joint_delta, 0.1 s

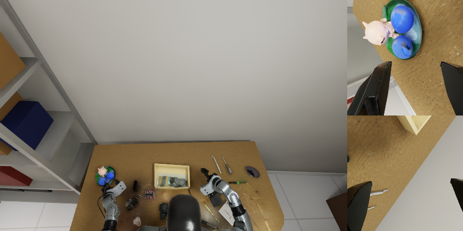R joints -35 -45 4 -20 -44 -21 70, 328 -128 151, 62 35 -71, 41 63 66, 81. L joints 15 64 26 -14 14 37 -39, 234 424 93, 59 38 -72, -52 -50 -69, 50. Camera -64 45 1123, 64 3 -76, 6 -100 1

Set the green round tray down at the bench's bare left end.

R500500500500500500500501 L501498506502498496502501
